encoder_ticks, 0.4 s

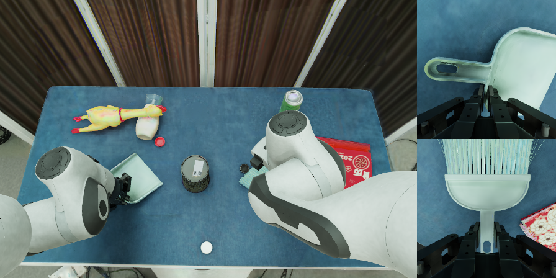R joints -36 10 41 -146 -27 137 -64, 395 -232 69, -19 -21 -96, 73 -68 0, 19. L joints 14 5 -17 -160 -20 164 -85, 365 231 37, -2 -12 -99, 84 -54 5, 6. Camera 221 -31 873, 38 3 -93, 4 -100 -1
1639,2165,2519,392,1743,3606,1319,19,2210,2110,1857,223,1821,3915,1078,6

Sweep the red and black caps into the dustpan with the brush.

1696,2261,2506,510,1667,3550,1302,0,2210,2110,1857,223,1821,3915,1078,0
